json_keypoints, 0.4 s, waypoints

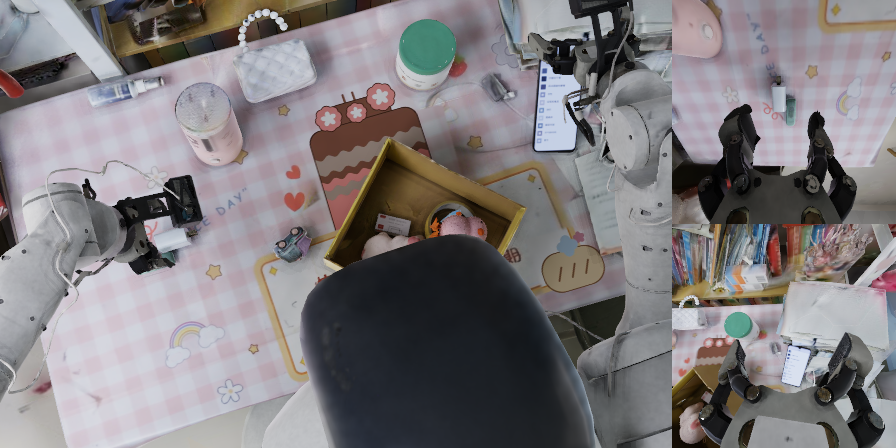R 456 -424 255, 82 -6 -57, -8 -100 -1, 120. L 398 232 102, -1 -31 -95, -100 3 0, 71. Camera 135 40 1337, 15 -6 -99, -34 -94 0
{"right": {"points": [357.8, -416.7, 323.3, 462.2, -354.2, 256.2, 450.7, -494.0, 254.7]}, "left": {"points": [399.3, 268.9, 216.7, 352.3, 233.4, 102.5, 443.8, 230.8, 102.4]}}

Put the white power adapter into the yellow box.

{"right": {"points": [357.7, -416.9, 323.2, 462.3, -354.4, 256.3, 450.6, -494.1, 254.5]}, "left": {"points": [403.8, 281.1, 213.7, 356.3, 245.5, 99.7, 448.5, 243.3, 99.3]}}
